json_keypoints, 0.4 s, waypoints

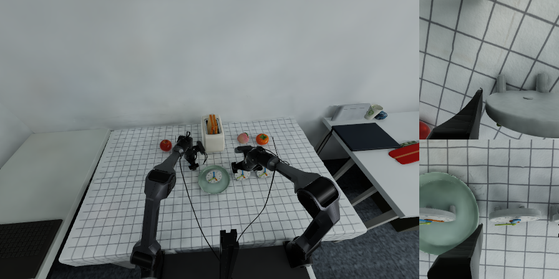R 359 -141 107, 29 5 -96, 7 -100 -4, 99. L 479 146 37, 13 -2 -99, -93 -35 -12, 98. Camera -112 53 874, 67 -2 -74, -6 -100 -2
{"right": {"points": [324.5, -147.3, 221.8, 354.9, -81.5, 109.1, 363.1, -200.3, 104.9]}, "left": {"points": [463.6, 148.6, 155.9, 424.2, 125.8, 30.1, 534.3, 166.7, 43.8]}}

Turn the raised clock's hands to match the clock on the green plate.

{"right": {"points": [320.8, -148.5, 225.5, 350.5, -82.0, 112.9, 359.5, -201.4, 108.5]}, "left": {"points": [464.8, 148.2, 155.9, 425.0, 125.1, 30.0, 536.4, 166.5, 44.0]}}
